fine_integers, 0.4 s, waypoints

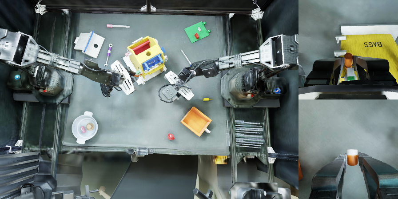R -57 -111 77, -32 37 -87, 73 68 2, 15. L 23 52 118, 28 -40 -87, 85 52 4, 14. Camera -267 -11 1064, 19 0 -98, 2 -100 1
-5700,-11058,7726,-10529,-24451,-3055,1498,2309,5160,11772,13133,23186,-2941,1383

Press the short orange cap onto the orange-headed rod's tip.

11335,-14877,10171,-12774,-23432,-3290,0,2309,5161,11771,13129,23177,-2932,0
